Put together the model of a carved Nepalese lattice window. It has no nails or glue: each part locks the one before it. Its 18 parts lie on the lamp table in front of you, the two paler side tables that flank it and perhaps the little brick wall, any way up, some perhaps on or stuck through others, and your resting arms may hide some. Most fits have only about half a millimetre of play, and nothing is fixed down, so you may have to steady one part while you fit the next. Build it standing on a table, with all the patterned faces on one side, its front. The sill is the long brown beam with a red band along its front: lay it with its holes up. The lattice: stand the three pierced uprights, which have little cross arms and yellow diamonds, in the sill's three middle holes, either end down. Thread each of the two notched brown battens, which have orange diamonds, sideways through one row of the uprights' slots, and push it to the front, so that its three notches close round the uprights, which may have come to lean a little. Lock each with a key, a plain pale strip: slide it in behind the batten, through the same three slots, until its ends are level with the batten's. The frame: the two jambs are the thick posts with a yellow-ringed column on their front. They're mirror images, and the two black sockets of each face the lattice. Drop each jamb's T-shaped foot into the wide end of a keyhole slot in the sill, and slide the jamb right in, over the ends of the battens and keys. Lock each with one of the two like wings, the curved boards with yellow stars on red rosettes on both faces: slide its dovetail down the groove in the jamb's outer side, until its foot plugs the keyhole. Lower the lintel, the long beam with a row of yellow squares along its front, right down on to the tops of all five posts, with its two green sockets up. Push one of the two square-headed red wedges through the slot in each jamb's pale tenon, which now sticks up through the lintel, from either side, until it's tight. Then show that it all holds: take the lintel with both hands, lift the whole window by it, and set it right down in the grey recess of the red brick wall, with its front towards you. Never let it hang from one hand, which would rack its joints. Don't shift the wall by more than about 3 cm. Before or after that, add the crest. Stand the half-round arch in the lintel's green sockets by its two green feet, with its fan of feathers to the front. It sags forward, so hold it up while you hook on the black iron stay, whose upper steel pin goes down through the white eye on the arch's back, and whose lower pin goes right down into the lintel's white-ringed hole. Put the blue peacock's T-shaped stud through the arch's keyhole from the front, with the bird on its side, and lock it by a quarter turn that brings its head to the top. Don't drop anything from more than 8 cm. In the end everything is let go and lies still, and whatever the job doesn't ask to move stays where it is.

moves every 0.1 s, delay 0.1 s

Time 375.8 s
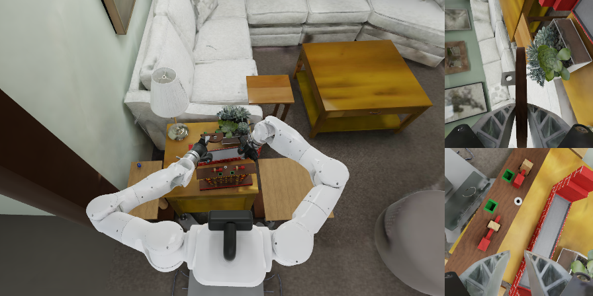C560 R528779394466594503446477581023e601698330 L484761413538537585476592470010e395716302

R524512492500499498500 L508494498494501497491
R528514490501497497500 L509498495491501495491
R535518488500497497500 L509494496491500494491
R523511492 L506496498494500497491
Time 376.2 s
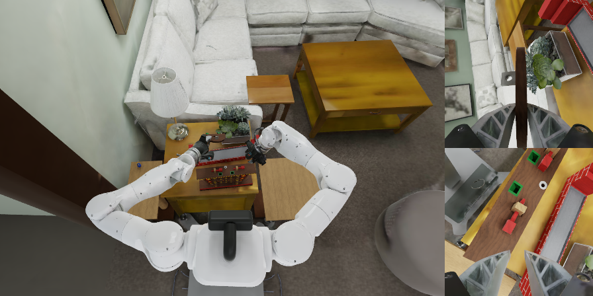C560 R538783390469595503442479579023e606698325 L486760411541545580482589459010e395715303

R524511492500499498500 L506496497495500497491
R528514490500497498500 L507500494491500495491
R535518487500498498500 L508499493490500494491
R523512491 L505497498495500497491
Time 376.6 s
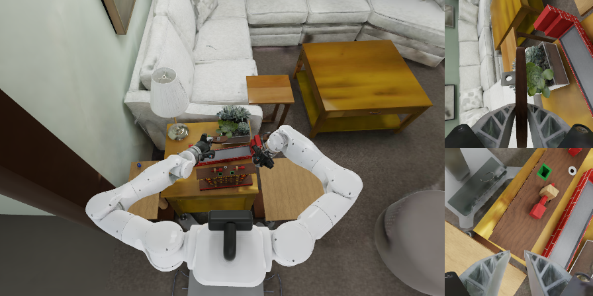C560 R548788387471596502438480576023e610699320 L489760409543552574488584448010e395714304

R523511491499499498500 L505499496494500497491
R528513490500497497500 L506503492491500495491
R535517487500497497500 L507501492490500495491
R523511490 L504501495494500497491
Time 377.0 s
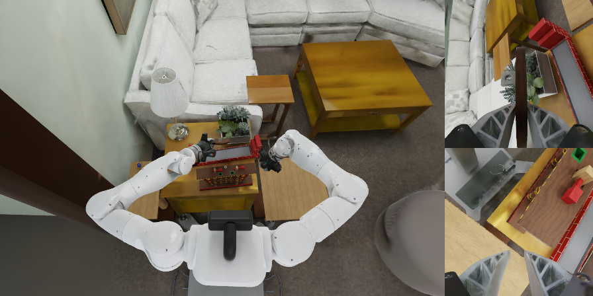C560 R558793383474597501435481573023e614700315 L491760406546558567492578438010e396714305

R523512491500499498500 L504500495495500497491
R527514489500497498500 L505504491491500495491
R534517486499497497500 L506505489490500495491
R524511491 L504502494494500497491
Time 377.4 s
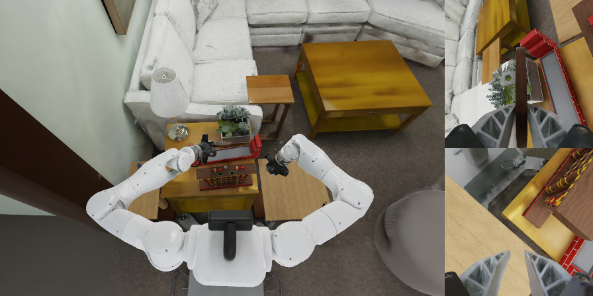C560 R568798379476597500431483570023e617701311 L493762402550563560497570429010e396713306

R523511491500499499500 L504504493494500496491
R528514490501498498500 L505506489491500495491
R536518486500498497500 L505509486489500495491
R523511490 L503505492493500497491
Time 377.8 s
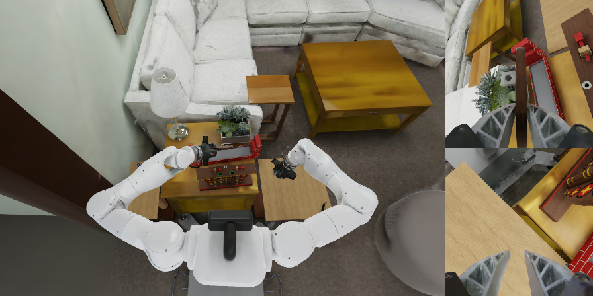C560 R578803376479598500428484567023e620701306 L495764398554566552501561421010e396714306

R523511490500499498500 L503507491494500497491
R528514489500497498500 L504510486491500495491
R534517485499498497500 L504512483489500495491
R523511491 L501508490493499497491
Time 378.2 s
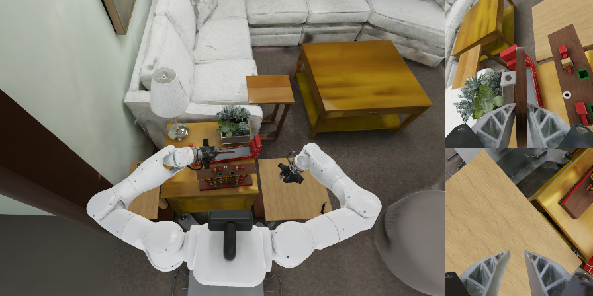C560 R588807372482598500425486564023e622702302 L497766393558569544504551414010e396714305

R522511490500499498500 L502509489493499497491
R528514489500497498500 L503512483491500495491
R536517485500497497500 L503515480489500495491e499509494
R523511490 L501511488493499497491e500508496
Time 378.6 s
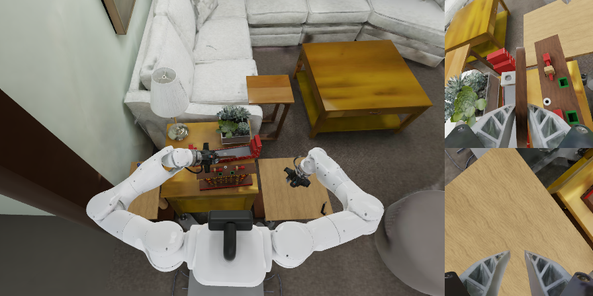C560 R598812368485599500422488561023e623702299 L498770387562570536507540409010e396715304

R523512489499499499500 L503512486493499496491
R528514488500497498500 L504514481490500495491
R536517484500498497500 L503517478489500495491
R522511488 L501512487493500497491
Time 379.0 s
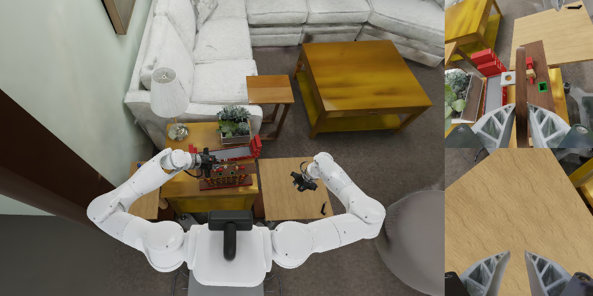C560 R608817365487599500419490558023e624703296 L499774380566570527510528405010e396717303

R523511489499499498500 L500515489495500498491
R528514489500497497500 L501519489495500498491
R535517485499497497500 L501524487493500498491
R522511487 L501516492495500498491
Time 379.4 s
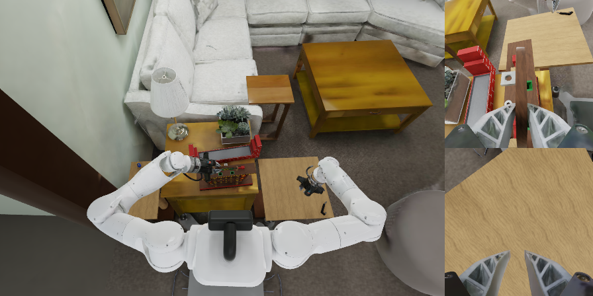C560 R618822361490599500416492554023e625703294 L499780376568570522511520403010e395719302

R523511489500499498500 L501509496
R528514488500497498500 L501506498
R535517483499497497500 L501507499
R522511488 L500505499
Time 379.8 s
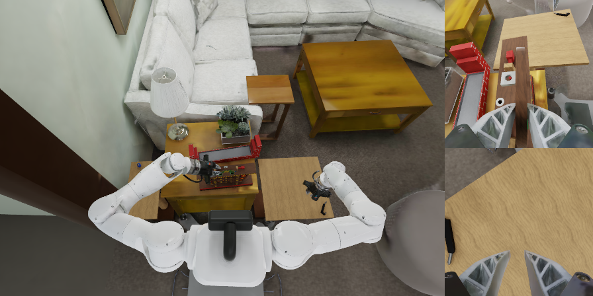C560 R628826357492600500414494551023e625704293 L500783375569569520511517402010e396720302

R521511488499499498500 L500503499
R527514488500497497500 L501502499
R532516485500497497500 L500502499
R520512489 L500502499
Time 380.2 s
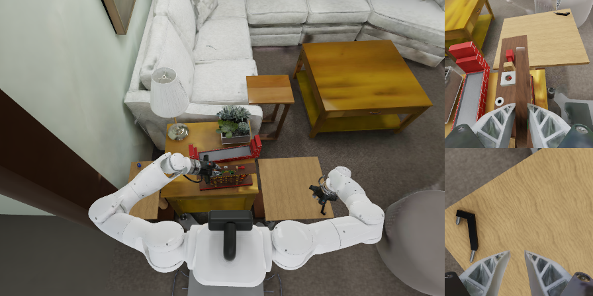C560 R638831353496600500412496548023e625706293 L500784375569569520511517402010e396720302

R518510490499499498500 L501502499
R516509492499498498500 L501502499
R516509492500498498500 L500502499
R512507494 L500502499
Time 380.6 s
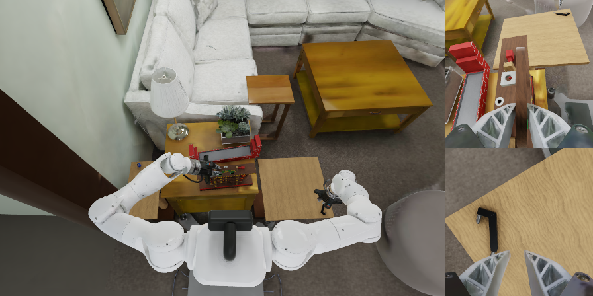C560 R645834350498600500411498546023e624707294 L500784375569569520511517402010e396720302

R510506493 L500502499
R508505495499499499500 L500502499
R507504496 L500502499
R505504497 L500502499
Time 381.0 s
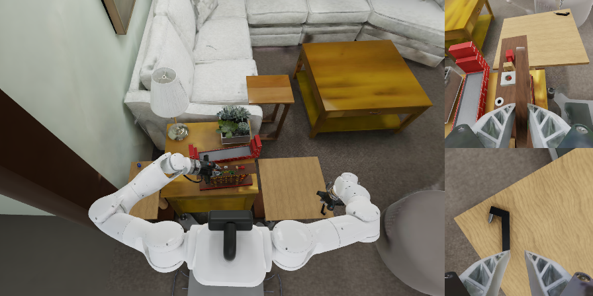C560 R649836349499600500411499545023e624708295 L500784374569569520511517402010e396720302

R505504496500499500500
R505504496
R506503496
R505503497500499499500
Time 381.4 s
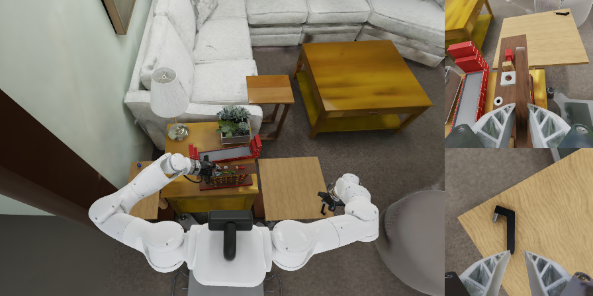C560 R651837348499600500410499544023e624709295 L500784374569569520511517402010e396720302

R502502498
R500501498
R500501498
R501501498
